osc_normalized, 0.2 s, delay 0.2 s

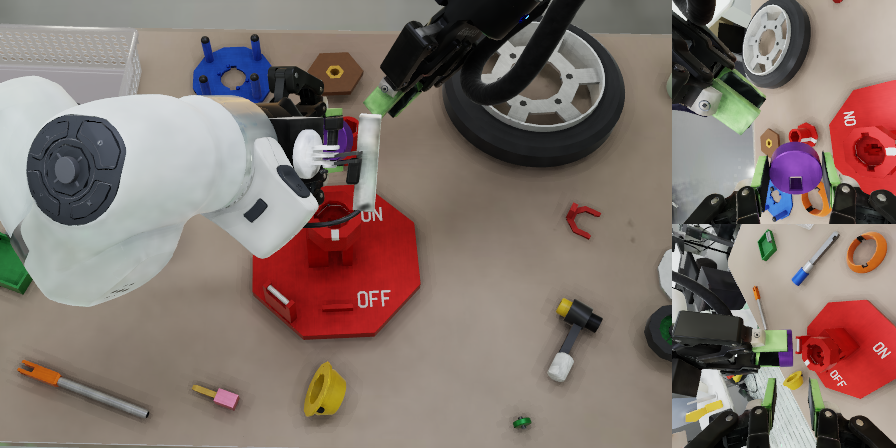R 446 -44 254, -33 63 -70, 54 -48 -69, 29. L 426 12 219, 55 -44 -71, -79 -1 -61, 46. Camera -13 -8 861, 47 2 -88, 2 -100 -1

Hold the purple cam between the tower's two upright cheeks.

[0.005, -0.004, -0.001, -0.003, -0.005, -0.002, 0.28, 0.000, 0.000, 0.000, 0.000, 0.000, 0.000, 0.84]
